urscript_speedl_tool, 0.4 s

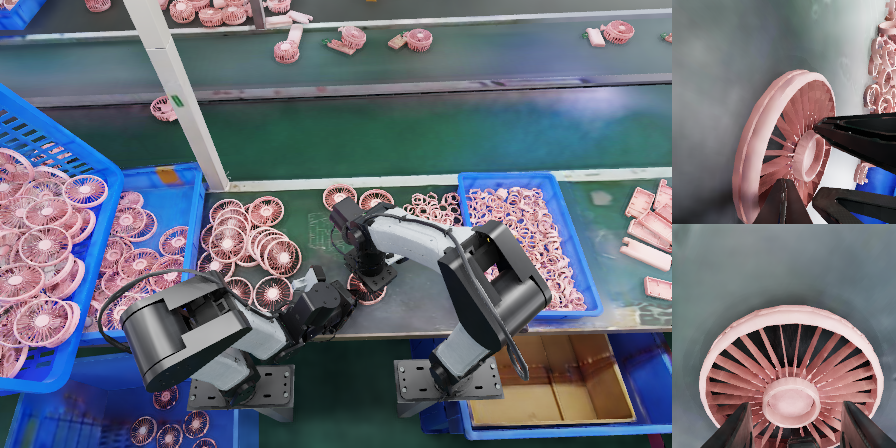R 55 793 328, 0 100 -1, 61 -1 -79, 41. L 26 805 302, 61 55 57, 42 -83 36, 0. Camera 825, -2 86 52, 100 2 0

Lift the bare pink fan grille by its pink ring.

speedl(in_tool([0.001, 0.000, 0.016, 0.00, 0.00, 0.00]), a=5) # right
rq_move(146) # right
speedl(in_tool([0.002, 0.000, 0.000, 0.00, 0.00, 0.00]), a=5) # left
rq_move(255) # left
